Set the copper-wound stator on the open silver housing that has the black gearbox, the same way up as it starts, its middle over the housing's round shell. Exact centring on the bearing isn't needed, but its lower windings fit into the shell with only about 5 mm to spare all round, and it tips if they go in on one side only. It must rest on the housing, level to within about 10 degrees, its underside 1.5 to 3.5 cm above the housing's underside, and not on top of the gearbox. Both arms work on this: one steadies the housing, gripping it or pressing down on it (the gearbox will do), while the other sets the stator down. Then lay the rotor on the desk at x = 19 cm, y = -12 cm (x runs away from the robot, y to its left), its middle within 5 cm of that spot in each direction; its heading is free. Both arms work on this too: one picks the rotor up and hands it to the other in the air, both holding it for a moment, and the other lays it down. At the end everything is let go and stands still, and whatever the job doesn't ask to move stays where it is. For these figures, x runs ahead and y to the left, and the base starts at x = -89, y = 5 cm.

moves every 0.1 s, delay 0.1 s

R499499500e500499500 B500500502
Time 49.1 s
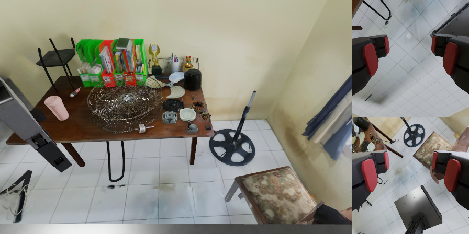C544 R623578282497582557577538449106e669538206 L394625334502600501571499430106e355562304 E500545

R498499500498500501500e499495500
R496497501497501502500e497491499
R494494502497502502500e495485498
R492492503496503503500e493480499
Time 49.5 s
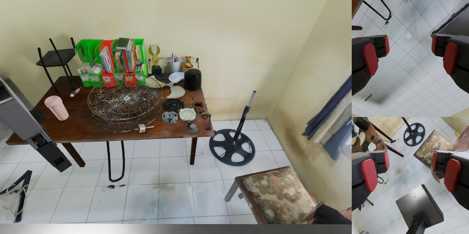C544 R621576283496583556576539448106e668535206 L394625334502600501571499430106e355562304 E500545

R491490506494504504500e491474501
R490488511494505504500e489469504
R489488516493505504500e487466508
R488488521493505503500e484462512
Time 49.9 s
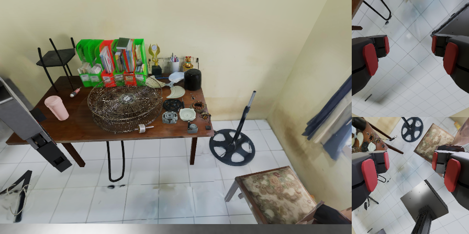C544 R617570287494587550570539440106e664524207 L394625334502600501571499430106e355562304 E500545

R488489526493506503500e482460518
R488491532492506502500e480459525
R487495539492506501500e477459533
R486501546492506501500e475462541
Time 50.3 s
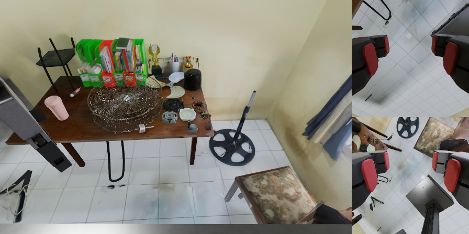C544 R611565300495591541562536430106e655507216 L394625334502600501571499430106e355562304 E500545

R486507550493506500500e474466547
R485514554493505499500e471471554
R483523557492504498500e469477561
R481533558492503497500e467485566
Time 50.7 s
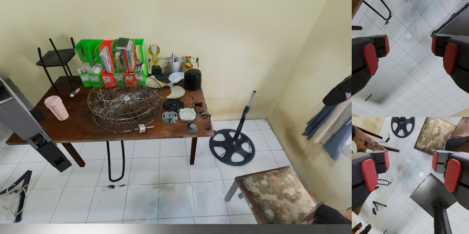C544 R605568323498594533556528422106e644493237 L394625334502600501571499430106e355562304 E500545

R479542557493502497500e466494568
R477551555493501497500e466504568
R474559551493500497500e465513568
R471567545493499498500e465522565
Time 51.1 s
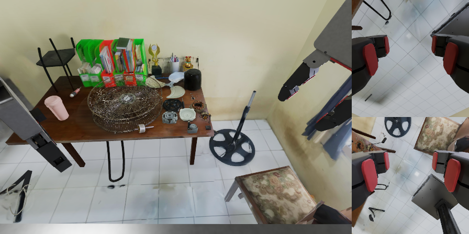C544 R595586349502597524555518418106e629492265 L394625334502600501571499430106e355562304 E500545

R469572538493498498500e466529561
R467577530493497498500e466536556
R466580522494496499500e467540549
R464580513494496500500e469543542
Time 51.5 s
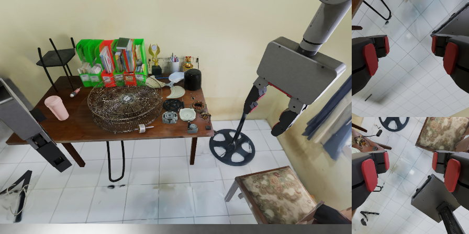C544 R581617365504599515558510419106e614504291 L394625334502600501571499430106e355563304 E500545

R464577506494496500500e469546536
R465574499494496500500e471546530
R466569493494497501500e474544523
R469562490495497501500e478540517
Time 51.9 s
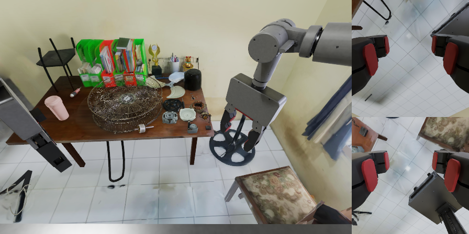C544 R565648368503600507562504422106e601522305 L394625334502600501571499430106e355563304 E500545

R473555487496497501500e481536512
R476546486497497501500e485530508
R481535488497498501500e488524505
R487525490e491518503
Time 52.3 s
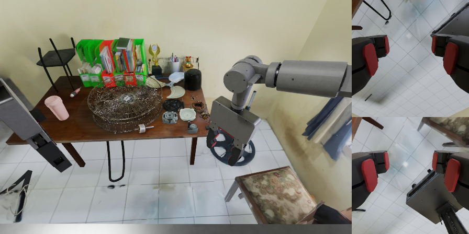C544 R553670364501600502566501424106e594536310 L394625334502600501571499430106e355563304 E500545

R494515493e496510502
R500506497e499504501
R502502499
R502500499
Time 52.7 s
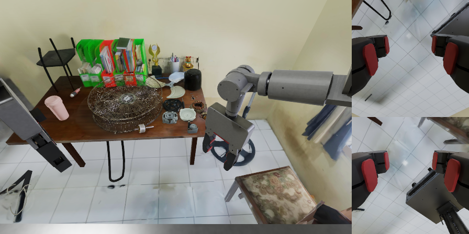C544 R549675363500600502566501425106e591541311 L394625334502600501571499430106e355563304 E500545

R502500498
R503501499
R503501499
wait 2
L508505502499499499500e504503502
L529519506498496497500e515513508
L557538509496491495500e529525514
L583554507494488494500e544536517
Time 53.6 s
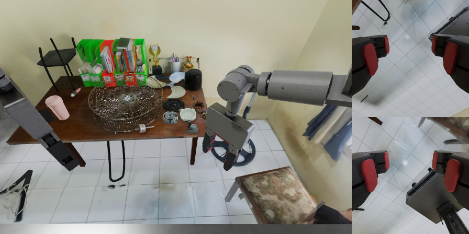C544 R549675363500600502566501425106e591541311 L402630336505600500575496434106e360567306 E500545

L603565503493486493500e557544515
L619570494493485492500e566549508
L630569483493485492500e572549499
L635561473494485491500e574545490
